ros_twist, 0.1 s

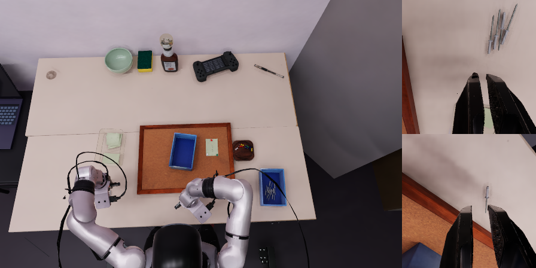R 193 -17 62, 0 0 -100, -67 74 0, 15. L 264 293 63, 0 0 -100, -14 99 0, 7. Camera 67 -46 1130, 35 -2 -94, -3 -100 1

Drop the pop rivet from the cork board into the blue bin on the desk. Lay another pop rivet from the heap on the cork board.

right_twist: {linear: {x: -0.005, y: 0.030, z: 0.000}, angular: {x: 0.00, y: 0.00, z: 0.07}}
right_gripper: {position: 0.016}
left_twist: {linear: {x: 0.010, y: 0.025, z: 0.001}, angular: {x: 0.01, y: 0.05, z: -0.06}}
left_gripper: {position: 0.006}
